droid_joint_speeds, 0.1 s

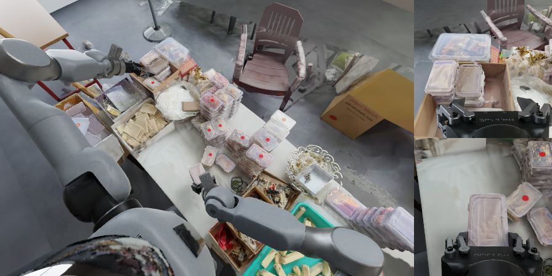R joints 11 77 -87 118 102 -29 42, 248 153 164, 15 48 -86, 95 -31 -1, 65. L joints 74 21 23 -72 -114 -3 28, 433 757 281, 71 9 -70, 11 -99 -1, 91. Camera 131 -9 1067, 29 30 -91, 72 -69 0

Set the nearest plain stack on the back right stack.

[0.15, -0.02, -0.06, -0.07, -0.28, -0.13, -0.48, 0.49, -0.09, 0.20, 0.28, -0.43, 0.01, -0.38, 0.00, 0.10]
